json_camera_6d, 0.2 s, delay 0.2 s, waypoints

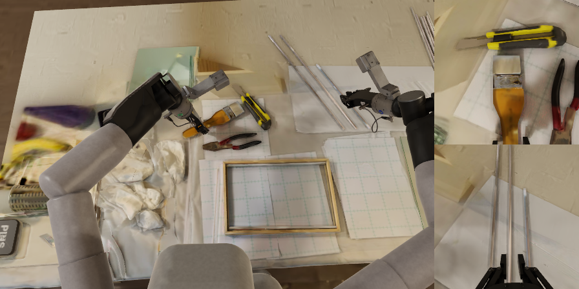R 400 -150 1137, -31 -22 92, 88 -44 19, 16. L -49 -63 1159, 32 26 91, 48 78 -39, 38. Camera 1038, -1 -44 -90
{"right": {"position": [0.400, -0.150, 1.137], "rotation": [-0.361, -0.871, -0.333, 0.878, -0.438, 0.193], "gripper": 0.016}, "left": {"position": [-0.049, -0.063, 1.159], "rotation": [0.816, -0.565, -0.122, 0.483, 0.782, -0.393], "gripper": 0.038}}

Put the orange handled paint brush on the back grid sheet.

{"right": {"position": [0.400, -0.149, 1.136], "rotation": [-0.362, -0.871, -0.333, 0.878, -0.438, 0.193], "gripper": 0.016}, "left": {"position": [-0.048, -0.064, 1.159], "rotation": [0.815, -0.566, -0.122, 0.484, 0.782, -0.394], "gripper": 0.053}}
